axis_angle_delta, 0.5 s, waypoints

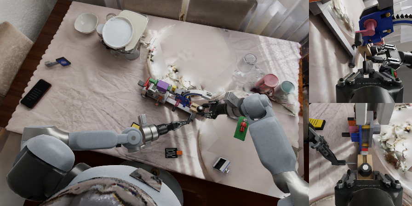R 480 -65 58, -6 59 -80, 100 4 -5, 38. L 400 -39 62, 71 -64 -29, 6 -36 93, 14. Camera 100 -12 1011, 31 16 -94, 46 -89 0

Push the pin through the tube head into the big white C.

right position: 0.0 0.0 0.0; gripper: 0.0
left position: 1.4 -0.1 -0.1; rotation: 0.01 -0.42 0.91 1.2; gripper: 0.0
